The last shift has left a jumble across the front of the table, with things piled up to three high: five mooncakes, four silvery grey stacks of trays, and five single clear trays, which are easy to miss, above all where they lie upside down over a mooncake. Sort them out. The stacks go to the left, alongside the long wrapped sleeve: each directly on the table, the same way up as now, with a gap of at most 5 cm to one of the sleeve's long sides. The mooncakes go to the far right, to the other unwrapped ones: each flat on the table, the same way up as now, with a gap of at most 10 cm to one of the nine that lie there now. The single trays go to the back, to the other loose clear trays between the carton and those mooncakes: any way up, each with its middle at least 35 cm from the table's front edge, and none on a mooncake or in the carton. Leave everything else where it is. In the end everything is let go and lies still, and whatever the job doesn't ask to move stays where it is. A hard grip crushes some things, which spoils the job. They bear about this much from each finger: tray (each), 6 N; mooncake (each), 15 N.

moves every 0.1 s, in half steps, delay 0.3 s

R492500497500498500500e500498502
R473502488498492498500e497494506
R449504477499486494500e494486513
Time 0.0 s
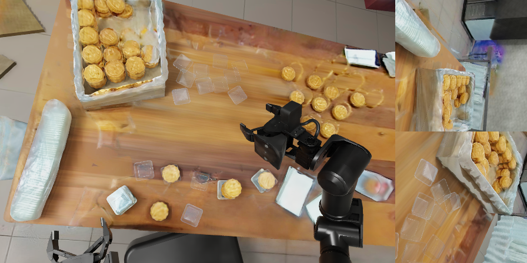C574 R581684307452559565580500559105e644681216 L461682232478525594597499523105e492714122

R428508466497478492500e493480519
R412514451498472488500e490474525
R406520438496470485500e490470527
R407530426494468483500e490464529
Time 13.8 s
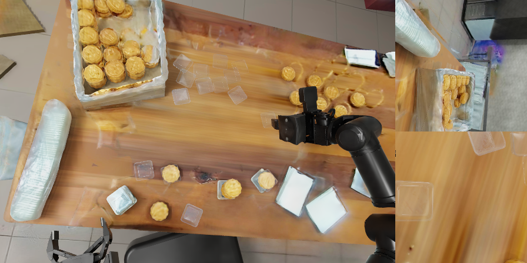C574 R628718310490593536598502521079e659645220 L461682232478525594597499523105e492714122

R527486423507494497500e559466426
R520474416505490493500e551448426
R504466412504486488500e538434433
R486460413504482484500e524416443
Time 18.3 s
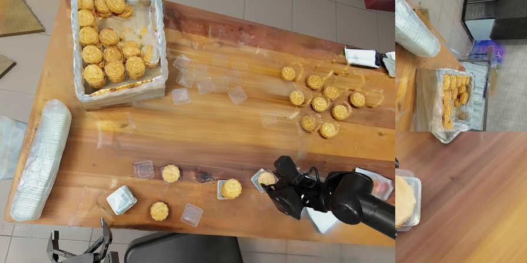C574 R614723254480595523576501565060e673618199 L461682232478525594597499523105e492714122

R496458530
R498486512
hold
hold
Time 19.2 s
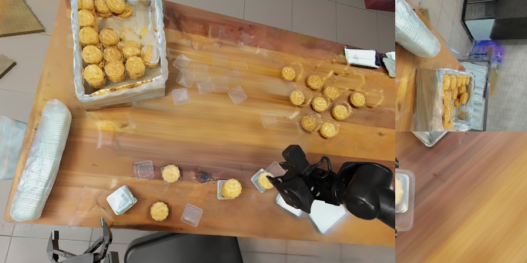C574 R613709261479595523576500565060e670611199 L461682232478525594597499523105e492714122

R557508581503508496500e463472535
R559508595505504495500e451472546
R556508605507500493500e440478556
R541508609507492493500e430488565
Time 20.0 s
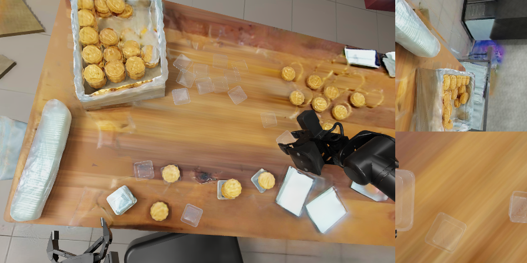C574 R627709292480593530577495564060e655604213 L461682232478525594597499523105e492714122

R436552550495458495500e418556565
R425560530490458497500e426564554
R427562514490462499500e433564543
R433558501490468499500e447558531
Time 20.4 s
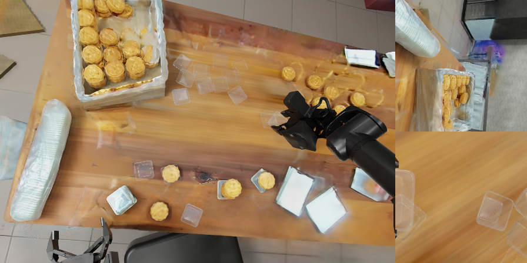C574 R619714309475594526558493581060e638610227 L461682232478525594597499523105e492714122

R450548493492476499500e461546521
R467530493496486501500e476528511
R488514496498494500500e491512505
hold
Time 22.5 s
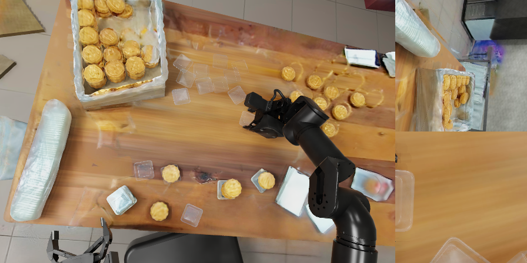C574 R602739316471595510532500595071e619639239 L461682232478525594597499523105e492714122

R502478498
R507458497
R516430500
R520416501
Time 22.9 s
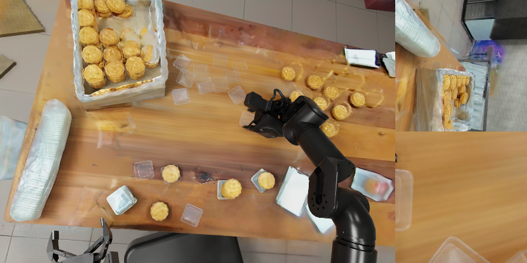C574 R601739315471595509531500595071e619638239 L461682232478525594597499523105e492714122

R520410501502500500507
R516412500502500500507
R510446501502500500506
R506476503
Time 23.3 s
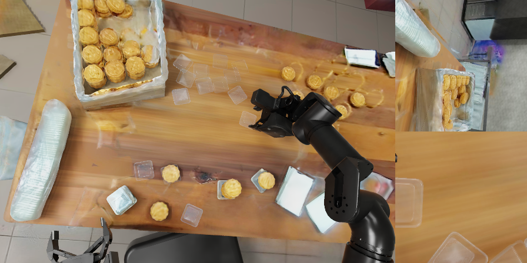C574 R604727314471595509531501595072e622628237 L461682232478525594597499523105e492714122

R504498501
R504500501
hold
hold
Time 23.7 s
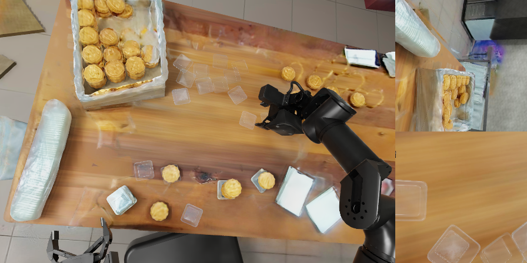C574 R605718314471595509531500595078e624621236 L461682232478525594597499523105e492714122

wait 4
R506500499e504496499
R521504493504498499500e511490495
R543510484507494495500e520482491
R563514471507492493500e528474486
R577516456507490493500e535470481
R586520437507490497500e542464476
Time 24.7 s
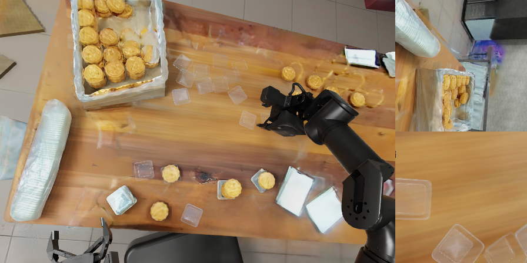C574 R608719313471595511529498596078e626620235 L461682232478525594597499523105e492714122

R584520417506492503500e547462470
R579520396505496509500e549460465
R566516378504500515500e552462461
R545510365503506523500e553464457
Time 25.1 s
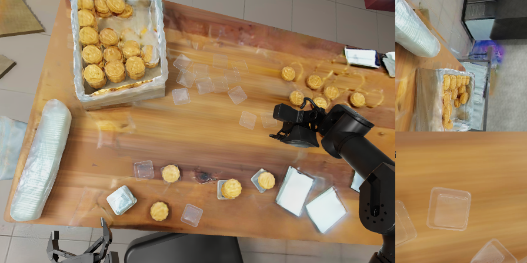C574 R623723304473595515522491597078e633614231 L461682232478525594597499523105e492714122

R522498362502512529500e553468455
R503488363501516533500e551472453
R485476375503520537500e547478454
R473466391503522539500e542484458
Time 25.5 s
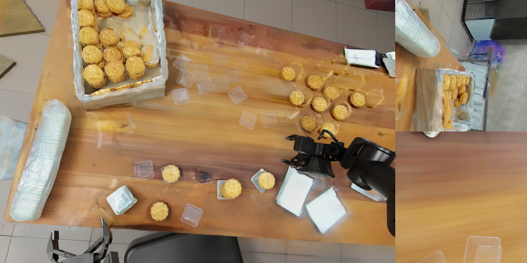C574 R633726279461590519523490597078e643608224 L461682232478525594597499523105e492714122

R468462413501524535500e536488463
R471462435502522529500e529490468
R476468456503518523500e522494475
R485480476502512514500e514498486
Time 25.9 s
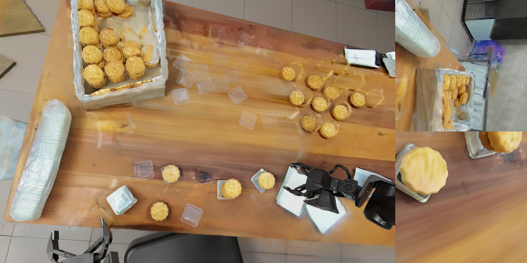C574 R629721256442577527537495593078e652604216 L461682232478525594597499523105e492714122

R493490491501504506500e505498495
hold
hold
hold
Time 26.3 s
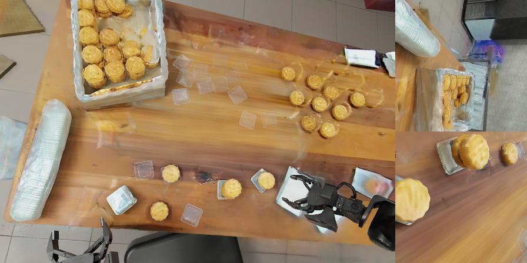C574 R625716248436568534547500588078e656603211 L461682232478525594597499523105e492714122

hold
R484522512
R467544522
R469536516
R467532516
R463542521
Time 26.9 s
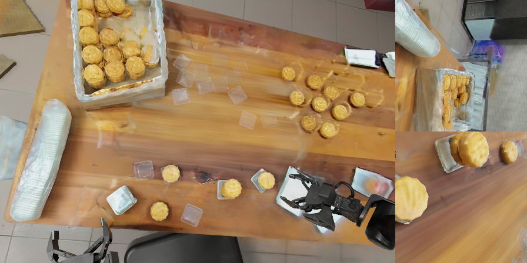C574 R623718249436568535547499588078e657604212 L461682232478525594597499523105e492714122

R461540519500500500495
R470532514500500500495
R483516506498500502491
R494506501498500502491
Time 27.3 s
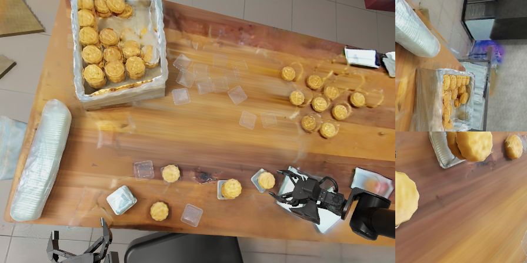C574 R616726253436568535547499588078e658611214 L461682232478525594597499523105e492714122

R500504500500500500491
R500502498500500500491
R502502498500500500491
R502502500500500500491
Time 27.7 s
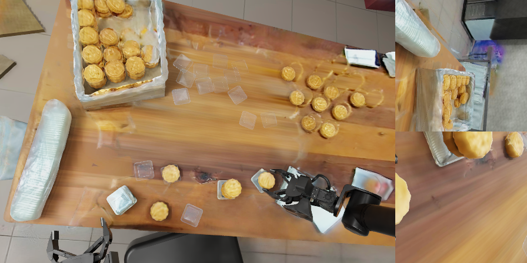C574 R613728254435568535547500588067e659614215 L461682232478525594597499523105e492714122

R500502500500500500491
R500502498500500500491
R500502498500500500491
R500500500500500500495
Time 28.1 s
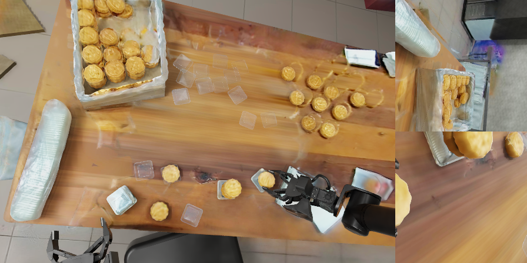C574 R613728254435568535547500588057e659614215 L461682232478525594597499523105e492714122

R500500500498500498495
R500480500498500498495
R502460500500500500506
R507438507
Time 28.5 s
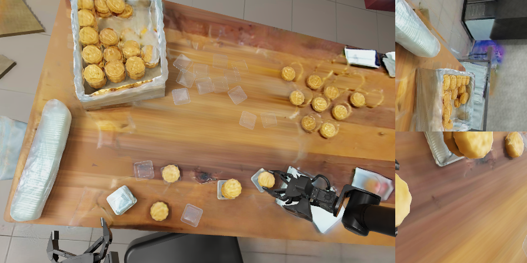C574 R613728254435568535547500588056e659613215 L461682232478525594597499523105e492714122

R515426510
R526424516
R534428519
R522458515
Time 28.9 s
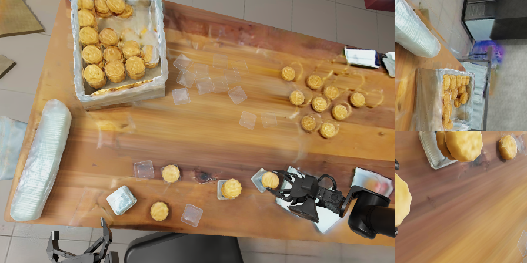C574 R615721254435568534547501588056e656607214 L461682232478525594597499523105e492714122

R507482509
R498494502
R498496502
R497496504
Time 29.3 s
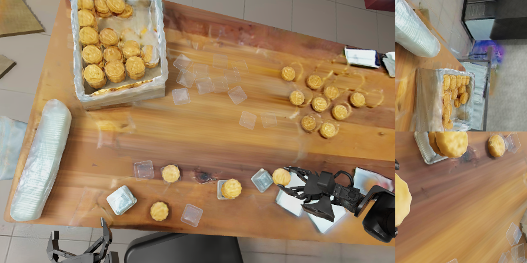C574 R619711256436568534547500588056e653598211 L461682232478525594597499523105e492714122

R500496502
R500496502
hold
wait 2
R512504518502506498500e504502499
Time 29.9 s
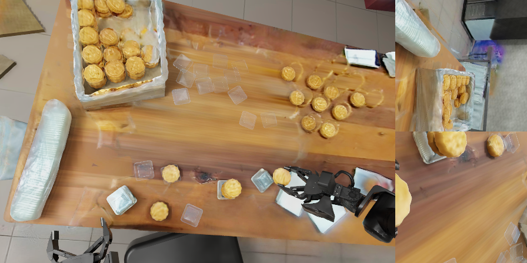C574 R619710257435568535547500588056e653598211 L461682232478525594597499523105e492714122

R550510564509522493500e517512494
R602514620516542486500e534526487
R653510659522562485500e549538481
R695500677524580487500e558552476
R728496660521592491500e560564474
R745494628518598499500e558572474
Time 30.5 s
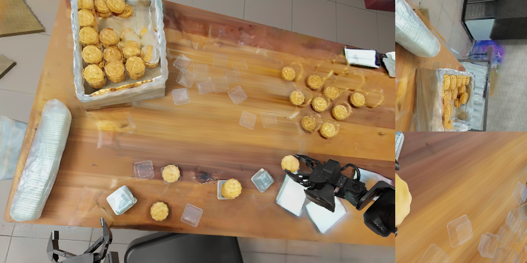C574 R634712273450569553566490575056e657602209 L461682232478525594597499523105e492714122

R739504580511598510500e552578475
R715518535505594519500e544580478
R676532501501584524500e533576480
R628542482498570526500e524568485
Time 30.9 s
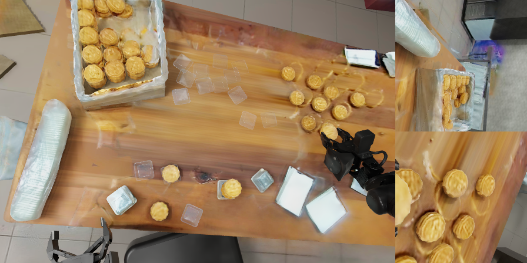C574 R682713301500563578597481516056e668614204 L461682232478525594597499523105e492714122

R584538478499552522500e516552490
R544524486500530514500e509532493
R517508496501510506500e503514496
hold
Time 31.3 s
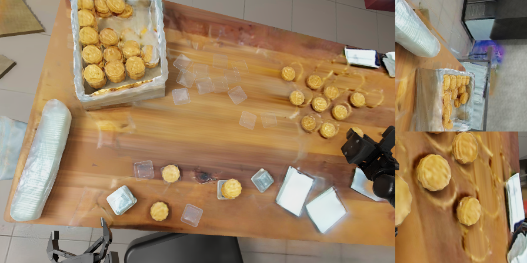C574 R715721301532567567592496460056e675628201 L461682232478525594597499523105e492714122

hold
hold
hold
hold
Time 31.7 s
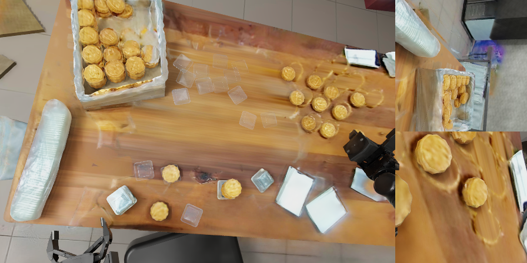C574 R718723300534568565588500453056e675632200 L461682232478525594597499523105e492714122

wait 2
R512520504
R523538509
R521546507
R517540506
R509530505
R503522507
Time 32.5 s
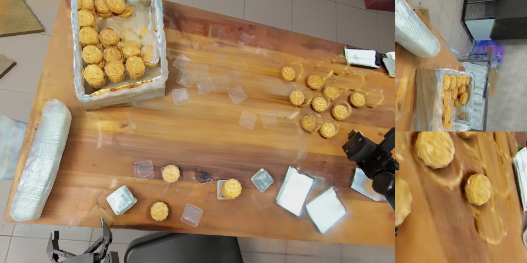C574 R721728300534568565589499454056e676639199 L461682232478525594597499523105e492714122

R499514504
R499512504
R502504502500500500514
R500500502500502500511
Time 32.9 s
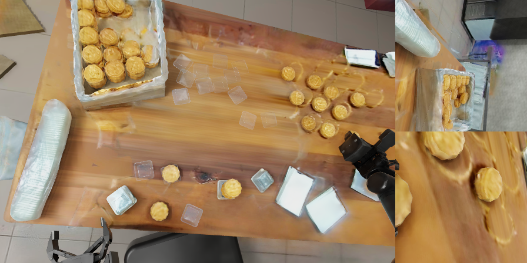C574 R722734301534568565588500453056e676649198 L461682232478525594597499523105e492714122

R498500500500500500507
hold
hold
hold
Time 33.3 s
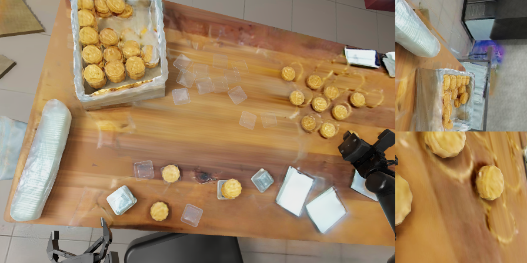C574 R723735301535568565588500452066e676651198 L461682232478525594597499523105e492714122

R495480489
R491458480
R486440468
R484438453493498495500
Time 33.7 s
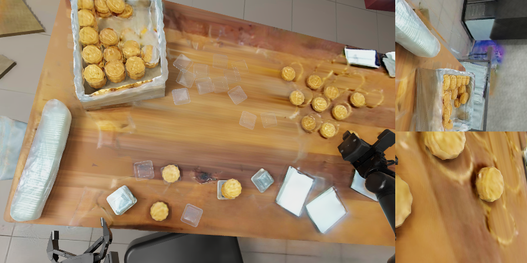C574 R722734301534568565588501452066e676648198 L461682232478525594597499523105e492714122

R485434447493498495512
R484430453496498497512
R490456474498500500508
R497486492
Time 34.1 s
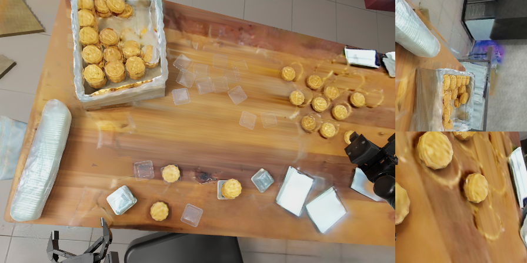C574 R719721296535567565588501452068e674627202 L461682232478525594597499523105e492714122

hold
hold
hold
R477500505498494502500e498496502
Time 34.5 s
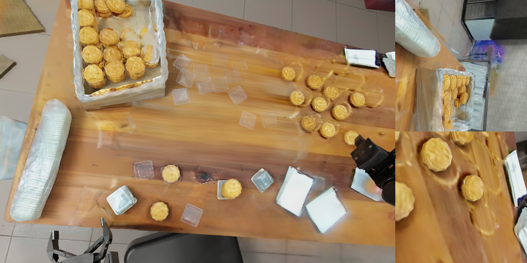C574 R717714292535568565588500452077e671615201 L461682232478525594597499523105e492714122

R412498524495476505500e491484505
R322490545492454511500e480468509
R237480548488432512500e470454512
R178472521484412510500e460442514
R292480503491444507500e472464510
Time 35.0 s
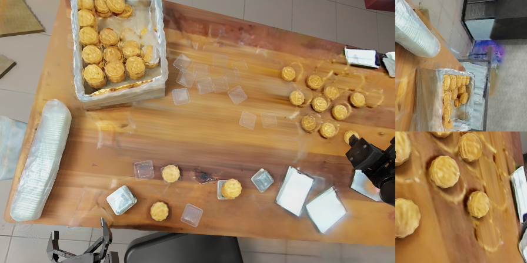C574 R705714294526571566593501463077e669613202 L461682232478525594597499523105e492714122

R282478469490438503500e468460510
R217480415483408494500e452446511
R283478437488432498500e464460509
R315482407489434492500e463462507
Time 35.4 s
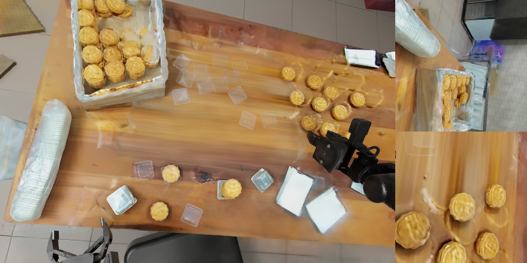C574 R655710297490577563599505510077e663604204 L461682232478525594597499523105e492714122

R297492348484410482500e449452505
R289488310485396480500e441446506
R359496325489412478500e447456503
R415502359493434481500e458468500
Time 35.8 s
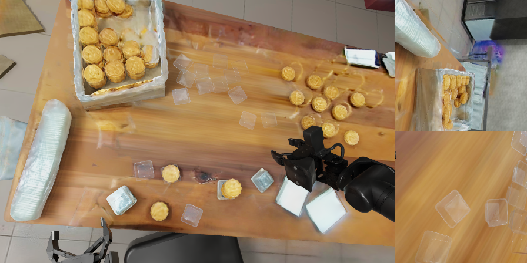C574 R611707279466584542580502560077e656596205 L461682232478525594597499523105e492714122

R456502413496460487500e473482502
R483502463497484495500e488494502
R495502491
hold
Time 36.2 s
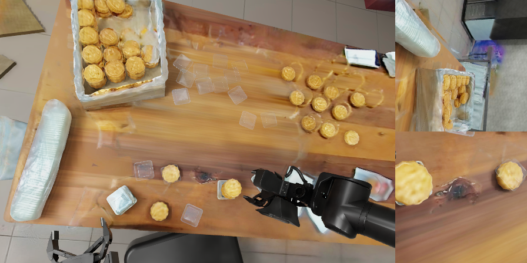C574 R586706248462591515536500593077e646587205 L461682232478525594597499523105e492714122

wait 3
R490528503
R479556507
R482550501
R482550499
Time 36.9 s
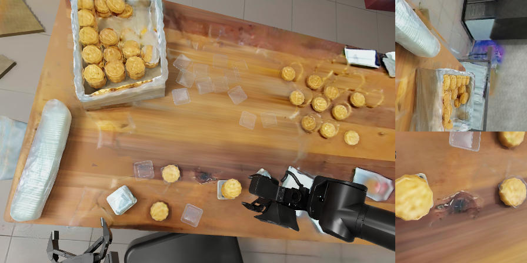C574 R584707246463592513532500595077e645587207 L461682232478525594597499523105e492714122

R477558507
R479558503498500500495
R484548500498498500495
R492526501500498500491
